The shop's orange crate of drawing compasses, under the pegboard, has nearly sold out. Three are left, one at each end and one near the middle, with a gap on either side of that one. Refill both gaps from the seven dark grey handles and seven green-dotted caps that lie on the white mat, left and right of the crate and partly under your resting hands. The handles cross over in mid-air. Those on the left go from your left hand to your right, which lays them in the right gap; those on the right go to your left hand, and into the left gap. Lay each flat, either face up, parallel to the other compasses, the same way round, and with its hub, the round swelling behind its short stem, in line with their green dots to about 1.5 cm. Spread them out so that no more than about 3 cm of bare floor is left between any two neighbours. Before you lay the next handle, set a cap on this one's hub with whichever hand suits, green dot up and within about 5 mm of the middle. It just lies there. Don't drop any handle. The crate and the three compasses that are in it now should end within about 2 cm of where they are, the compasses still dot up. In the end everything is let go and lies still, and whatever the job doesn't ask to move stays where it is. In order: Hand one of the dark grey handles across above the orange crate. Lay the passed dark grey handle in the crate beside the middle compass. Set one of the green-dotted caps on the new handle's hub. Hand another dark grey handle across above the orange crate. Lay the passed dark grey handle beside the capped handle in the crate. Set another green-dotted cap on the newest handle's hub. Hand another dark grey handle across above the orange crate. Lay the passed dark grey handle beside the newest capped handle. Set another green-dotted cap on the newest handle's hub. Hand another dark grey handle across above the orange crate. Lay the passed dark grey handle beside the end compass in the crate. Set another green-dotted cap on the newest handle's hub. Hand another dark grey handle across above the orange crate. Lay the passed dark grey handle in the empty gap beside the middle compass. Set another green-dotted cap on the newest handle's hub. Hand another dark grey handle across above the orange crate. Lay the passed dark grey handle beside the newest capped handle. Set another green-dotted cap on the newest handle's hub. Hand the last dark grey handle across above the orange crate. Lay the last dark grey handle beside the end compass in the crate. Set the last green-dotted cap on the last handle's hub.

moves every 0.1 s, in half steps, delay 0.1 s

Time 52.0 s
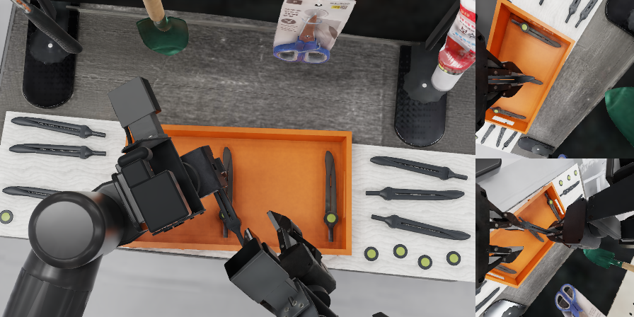C578 R507708272471568567576474559032e580656179 L491714291522595523585470543013e437662208

L510504499494490498490
L512502499494490498490
L512504499492486499490e491496515
L514504499492486499490e493494516
